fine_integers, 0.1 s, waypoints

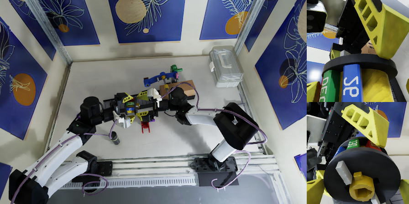R 224 56 240, 2 100 -1, 100 -2 -1, 84. L 217 86 241, 43 -86 -26, -50 1 -86, 93. Camera -196 -23 941, 53 1 -85, -3 -100 -3
22430,5564,24007,-12298,-12018,-12149,8356,21699,8591,24065,11104,-22355,19050,9286

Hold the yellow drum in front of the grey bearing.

22366,5565,24019,-12194,-12039,-12206,7246,22231,7569,24042,11100,-22202,19272,9300
